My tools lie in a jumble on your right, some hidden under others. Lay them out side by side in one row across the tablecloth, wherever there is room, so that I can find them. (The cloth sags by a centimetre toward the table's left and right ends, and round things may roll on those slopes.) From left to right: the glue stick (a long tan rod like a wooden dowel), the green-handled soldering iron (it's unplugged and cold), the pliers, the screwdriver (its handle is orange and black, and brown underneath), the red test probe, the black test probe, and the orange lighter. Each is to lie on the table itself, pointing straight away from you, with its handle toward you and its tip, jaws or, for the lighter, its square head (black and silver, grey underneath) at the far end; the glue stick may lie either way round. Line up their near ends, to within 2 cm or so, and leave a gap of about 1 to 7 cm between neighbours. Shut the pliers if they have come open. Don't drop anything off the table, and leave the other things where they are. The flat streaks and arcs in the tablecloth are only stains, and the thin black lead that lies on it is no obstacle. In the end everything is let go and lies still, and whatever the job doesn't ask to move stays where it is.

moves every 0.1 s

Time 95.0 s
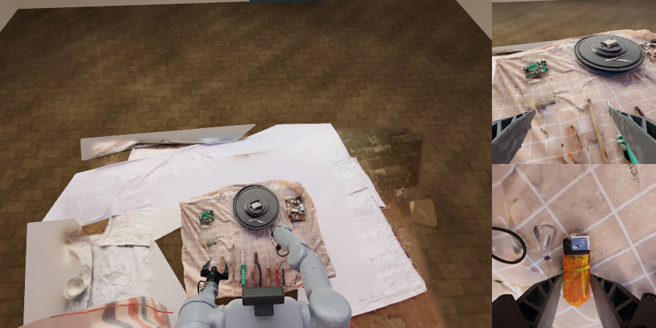C560 R551895338508599511411502545028e555766290 L457849302509562578599500488082e418757202

R500487499
R502479502
R505475506
R504477504
R504479504
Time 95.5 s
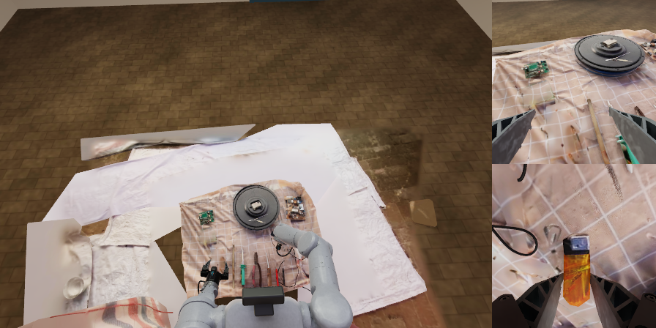C560 R550886337508599511411503545028e565754300 L457849302509562578599500488082e418757202

R504488503502523502490
R504495504504547505490
R503500500505555506490
R504502498504555506490
R502502497504555507490
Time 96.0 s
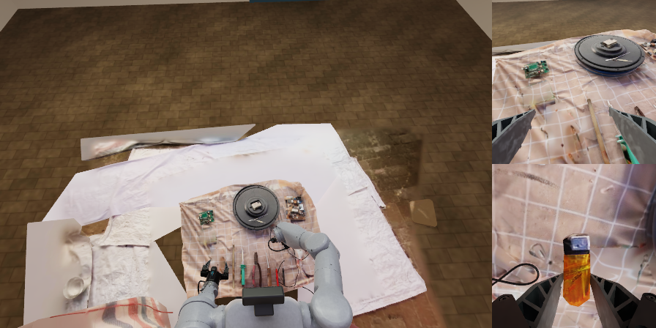C560 R550883339509599511474491596028e573755298 L457849302509562578599500488082e418757202

R503502498505555506490
R503502497504555506490
R502502496504555507490
R502503496504555507490
R502504494504556507490
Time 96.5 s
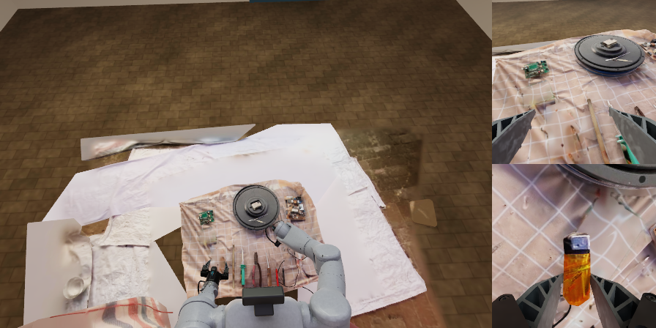C560 R551883340509599512568485571028e578764288 L457849302509562578599500488082e418757202

R502504493504556507490
R501504493504556507490
R499505493501532504490
R496504493499509502490
R499502497
